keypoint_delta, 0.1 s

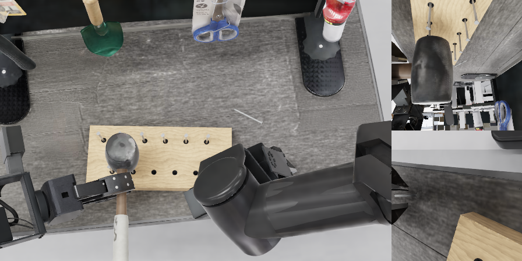R 162 1089 250, 44 88 15, -32 0 95, 18. L -117 997 219, 88 36 32, 37 -93 5, 21. Camera 1112, 0 96 30, 100 0 0

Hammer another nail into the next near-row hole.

R500506497502500495499501503 L499491501493519499509479502
